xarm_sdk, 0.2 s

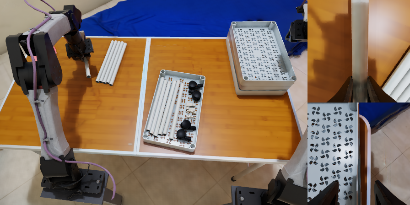R 564 -426 166, 52 5 -86, 7 -100 -1, 40. L 491 402 62, 17 9 -98, 40 -92 -1, 15. Camera -78 0 731, 49 10 -87, 11 -99 -5
right.set_servo_cartesian([563.5, -426.0, 166.0, -179.3, -31.2, 3.8])
right.set_gripper_position(377)
left.set_servo_cartesian([490.6, 402.3, 62.0, -179.3, -11.1, 23.4])
left.set_gripper_position(138)

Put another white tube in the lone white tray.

right.set_servo_cartesian([563.5, -425.9, 165.8, -179.3, -31.3, 3.8])
right.set_gripper_position(381)
left.set_servo_cartesian([479.1, 373.4, 83.3, -179.7, -14.4, 22.2])
left.set_gripper_position(0)
